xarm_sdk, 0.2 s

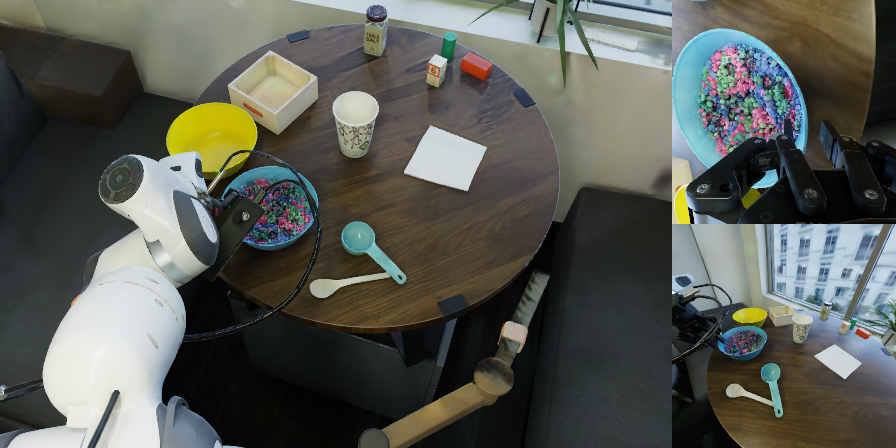R 415 153 66, 41 -15 -90, -85 30 -43, 32. Camera -111 -260 1074, 51 21 -83, 38 -92 0
arm.set_servo_cartesian([415.4, 152.7, 66.1, -154.3, 0.0, -109.7])
arm.set_gripper_position(307)

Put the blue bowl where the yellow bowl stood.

arm.set_servo_cartesian([419.4, 153.1, 62.9, -154.7, 0.0, -110.0])
arm.set_gripper_position(310)
